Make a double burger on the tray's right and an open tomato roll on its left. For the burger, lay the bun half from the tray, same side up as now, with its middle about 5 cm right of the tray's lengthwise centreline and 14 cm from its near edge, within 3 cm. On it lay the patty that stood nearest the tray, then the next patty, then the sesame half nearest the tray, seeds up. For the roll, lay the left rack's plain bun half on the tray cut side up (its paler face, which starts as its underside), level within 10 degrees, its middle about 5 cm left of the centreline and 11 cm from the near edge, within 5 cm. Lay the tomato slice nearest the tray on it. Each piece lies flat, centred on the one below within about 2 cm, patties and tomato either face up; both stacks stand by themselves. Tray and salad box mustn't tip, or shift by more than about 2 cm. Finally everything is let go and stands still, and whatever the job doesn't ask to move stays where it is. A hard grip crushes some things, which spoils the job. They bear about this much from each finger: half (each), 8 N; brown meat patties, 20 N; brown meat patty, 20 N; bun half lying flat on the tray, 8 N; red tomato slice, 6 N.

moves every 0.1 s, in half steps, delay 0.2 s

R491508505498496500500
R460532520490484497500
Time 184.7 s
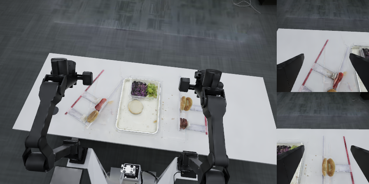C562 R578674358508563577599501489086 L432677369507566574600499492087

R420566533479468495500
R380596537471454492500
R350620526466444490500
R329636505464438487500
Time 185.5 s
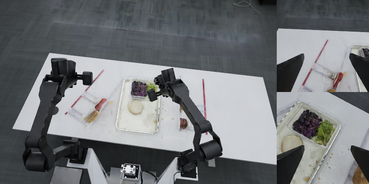C562 R534711362480587545589496546086 L432677369507566574600499492086

R410588435480458487500
R448554459489474491500
R481522482495490497500
R497502496
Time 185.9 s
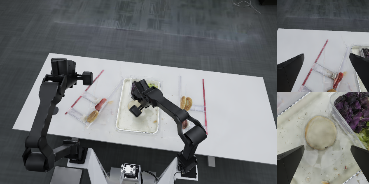C562 R512732349478595522568499573086 L432677369507566574600499492086

hold
hold
hold
hold
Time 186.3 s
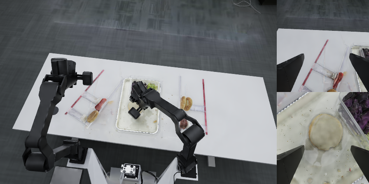C562 R511734348479596520566499575086 L432677369507566574600499492086

R496526503
R494576503
R496592499
R497552496
R500512498
R500500500
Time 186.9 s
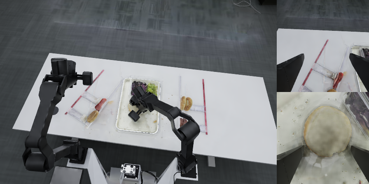C562 R510746348479596520566499575086 L432677369507566574600499492086

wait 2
R500502500
R500504500
R500506500
R500508500
R500508500
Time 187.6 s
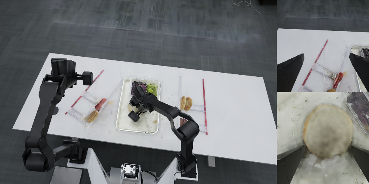C562 R510747348479596520566499575086 L432677369507566574600499492086

R500508500
R500508500
R502508498
R500500500
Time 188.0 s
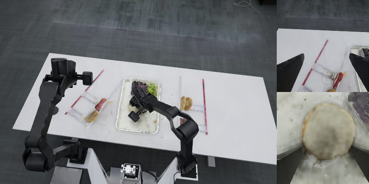C562 R510748348478596520566499575086 L432677369507566574600499492086

hold
hold
hold
R500500500
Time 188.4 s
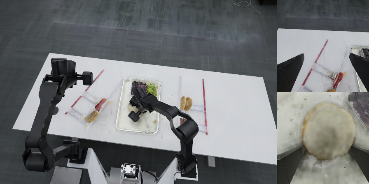C562 R510748348478596520566499575086 L432677369507566574600499492086

R502500500
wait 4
R498500502
R497500505
R497500505500500500491
R499498504500500502491
hold
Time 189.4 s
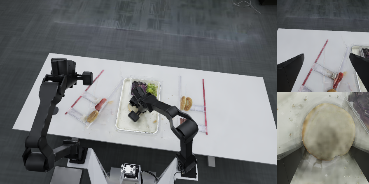C562 R509748348478596520566499575083 L432677369507566574600499492086

hold
hold
hold
hold
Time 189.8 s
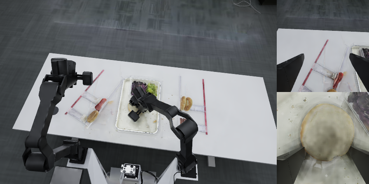C562 R509748349478596520566499575077 L432677369507566574600499492086

hold
hold
hold
R500500500500500498507
R500500500500500498507
R498500502502500500505
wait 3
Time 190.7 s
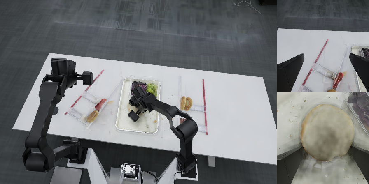C562 R509748349478595520566499575083 L432677369507566574600499492086

R500500498500500500492
R500500500500502500492
hold
hold
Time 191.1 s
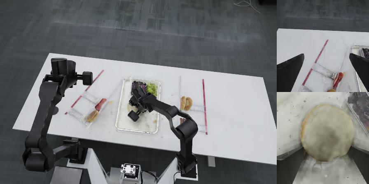C562 R509748349478595520566499575077 L432677369507566574600499492086

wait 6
R500488498
R503476495
R519462493500488500500
R535454491500476500500
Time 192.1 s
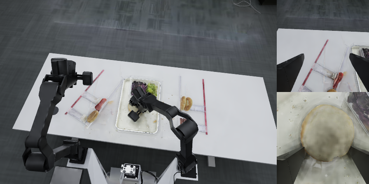C562 R509747348479596520566499575077 L432677369507566574600499492086

R527470494500480500500
R508490497500492500500
hold
hold
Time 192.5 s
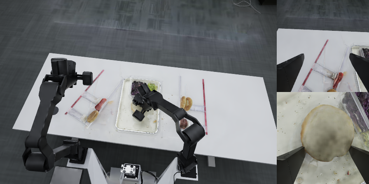C562 R514740347477596518557498582077 L432677369507566574600499492086

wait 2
R504500501500498500500
R514504498500488498500
R530508496500476498500
R539512491499466496500
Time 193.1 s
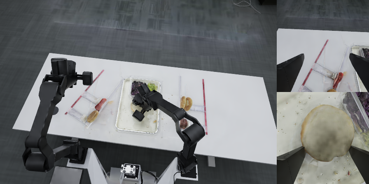C562 R515740347477596517557499582077 L432677369507566574600499492086

R545514488499462496500
R545512486500460498500
R540510484500462500500
R531508488500470502500
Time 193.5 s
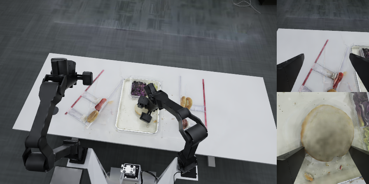C562 R523742346476596512536498593077 L432677369507566574600499492086

R519506491500482500500
R508502497500494500500
hold
hold
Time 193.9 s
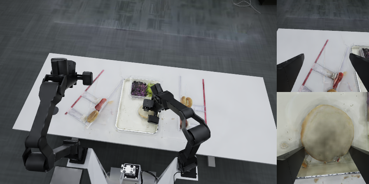C562 R528744344474596507519498598077 L432677369507566574600499492086

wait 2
R500514498
R500524498502498500500
R500524500
R500514500
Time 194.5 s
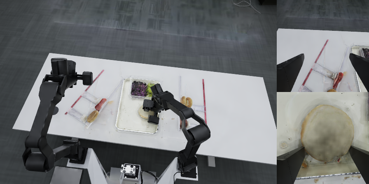C562 R528745344474596507519498598077 L432677369507566574600499492086

R500508500
R500504500500500500509
R500502500500500500509
R500500500500500500506
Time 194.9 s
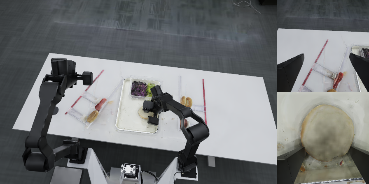C562 R528748344474596508519497598079 L432677369507566574600499492086

hold
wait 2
R515460494
R531418492
R535390487498502486500
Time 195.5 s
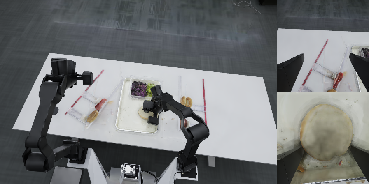C562 R529747344473596508519497598085 L432677369507566574600499492086

R530386486498504472500
R517430490499502478500
R508476497499502492500
hold
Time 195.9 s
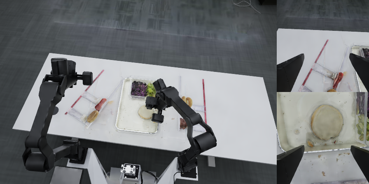C562 R534728341485599506520497598085 L432677369507566574600499492086

hold
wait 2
R513502494501500494500
R551512473496500474500
R596518449492498453500
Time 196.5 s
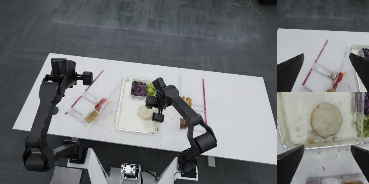C562 R535726341487599506520497598085 L432677369507566574600499492086

R628514430489496437500
R631502428487494435500
R613492438488492443500
R573490460493492463500
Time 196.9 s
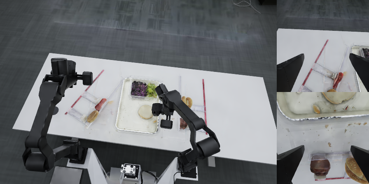C562 R554728330519598501517496598085 L432677369507566574600499492086

R530494484498496484500
R506498497
hold
hold
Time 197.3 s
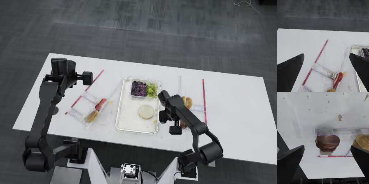C562 R566727323540592498512497599085 L432677369507566574600499492086

hold
R506510501500498500500
R510522501
R512528502500496500500
R512528502
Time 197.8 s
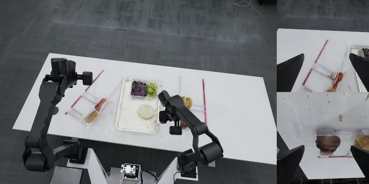C562 R567728323540592498512497599085 L432677369507566574600499492086

R512528502500496498500
R514526502
R514526500498496498500
R508520501
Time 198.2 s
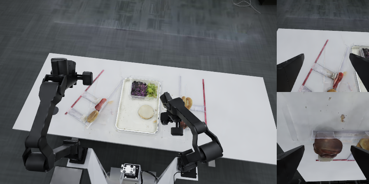C562 R569733324540591499509497600085 L432677369507566574600499492086

R506512501
R504508501
R504506499500500500471
R500502500502500500471
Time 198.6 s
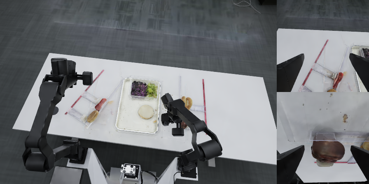C562 R571737324541591499508498600085 L432677369507566574600499492086

R500500500500500500485
hold
hold
hold
